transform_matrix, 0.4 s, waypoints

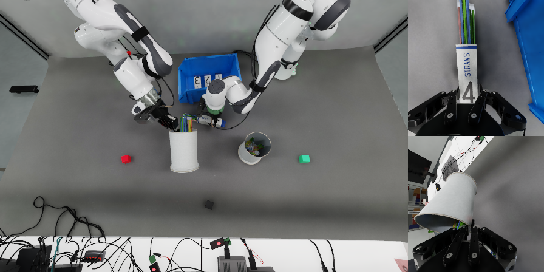R 518 -123 222, 45 45 -77, -29 -74 -60, 9. L 376 65 23, -1 1 -100, -96 27 1, 50. Camera 801 35 941, -34 -4 -94, 0 100 -4
right matrix: 0.844 -0.291 0.450 0.518 -0.496 -0.742 0.450 -0.123 0.203 -0.604 -0.771 0.222; gripper: 0.009
left matrix: -0.273 -0.962 -0.011 0.376 -0.962 0.273 0.008 0.065 -0.005 0.013 -1.000 0.023; gripper: 0.050

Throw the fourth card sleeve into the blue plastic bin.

right matrix: 0.840 -0.290 0.459 0.520 -0.501 -0.740 0.449 -0.125 0.210 -0.607 -0.766 0.220; gripper: 0.000
left matrix: -0.233 -0.972 -0.019 0.374 -0.973 0.233 0.007 0.058 -0.003 0.020 -1.000 0.055; gripper: 0.001
